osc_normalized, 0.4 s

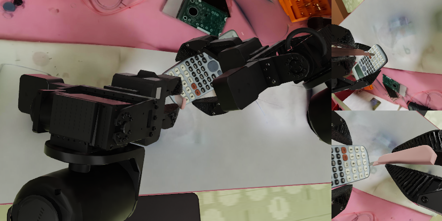R 362 -52 85, 14 38 -91, 86 41 30, 77. L 305 -1 169, 29 -63 -72, 90 -9 43, 16. Camera 150 198 731, 23 -30 -93, -7 -95 29

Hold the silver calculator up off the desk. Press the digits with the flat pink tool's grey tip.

[0.000, 0.000, 0.000, 0.000, 0.000, 0.000, -0.31, 0.013, -0.014, -0.072, -0.001, -0.001, 0.000, 0.96]
